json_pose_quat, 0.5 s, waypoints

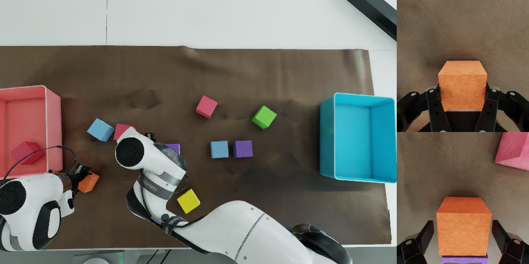R 486 158 44, 0 0 -100, 100 7 0, 87. L 386 415 47, 1 0 -100, -89 46 -1, 61. Camera 461 16 899, 13 -3 -99, 0 -100 3
{"right": {"position": [0.486, 0.158, 0.044], "rotation": [0.002, 0.684, 0.730, 0.001], "gripper": 0.087}, "left": {"position": [0.386, 0.415, 0.047], "rotation": [0.005, -0.520, 0.854, -0.003], "gripper": 0.061}}

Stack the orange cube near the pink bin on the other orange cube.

{"right": {"position": [0.538, 0.100, 0.109], "rotation": [-0.027, 0.728, 0.684, 0.030]}, "left": {"position": [0.419, 0.330, 0.119], "rotation": [0.002, -0.582, 0.813, -0.001], "gripper": 0.022}}
